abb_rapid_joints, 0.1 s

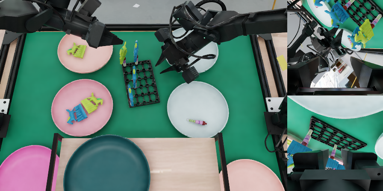R joints -36 105 62 -18 -34 -67, 167 -75 71, -21 66 -72, -80 -54 -27, 24. L joints 39 90 62 -7 35 -24, 191 60 192, -5 -87 -48, 69 32 -65, 67. Camera -220 -14 749, 39 -1 -92, -1 -100 0
T_ROB_R: MoveAbsJ [-36.0,104.8,62.2,-18.1,-33.9,-66.7], vmax, fine, tool0;
T_ROB_R: g_MoveTo 24.2;
T_ROB_L: MoveAbsJ [39.0,90.4,61.6,-7.0,35.5,-24.2], vmax, fine, tool0;
T_ROB_L: g_MoveTo 66.9;

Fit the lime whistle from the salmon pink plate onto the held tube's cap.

T_ROB_R: MoveAbsJ [-36.4,105.1,64.6,-23.3,-31.4,-73.4], vmax, fine, tool0;
T_ROB_R: g_MoveTo 24.3;
T_ROB_L: MoveAbsJ [39.9,90.1,61.7,-10.6,33.6,-30.7], vmax, fine, tool0;
T_ROB_L: g_MoveTo 68.1;
